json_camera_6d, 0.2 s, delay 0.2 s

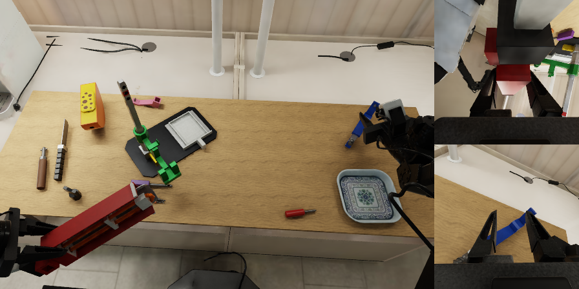R 422 -85 796, -13 -66 74, 93 -33 -13, 38. L -284 174 519, 71 26 65, -41 -60 69, 38. Camera 774, 0 -53 -85
{"right": {"position": [0.422, -0.085, 0.796], "rotation": [-0.330, -0.670, -0.665, 0.935, -0.331, -0.130], "gripper": 0.038}, "left": {"position": [-0.284, 0.174, 0.519], "rotation": [-0.566, 0.759, 0.323, -0.412, -0.599, 0.687], "gripper": 0.038}}

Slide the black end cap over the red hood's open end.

{"right": {"position": [0.470, -0.072, 0.804], "rotation": [-0.223, -0.718, -0.660, 0.975, -0.181, -0.132], "gripper": 0.039}, "left": {"position": [-0.285, 0.174, 0.519], "rotation": [-0.566, 0.759, 0.321, -0.412, -0.598, 0.688], "gripper": 0.027}}
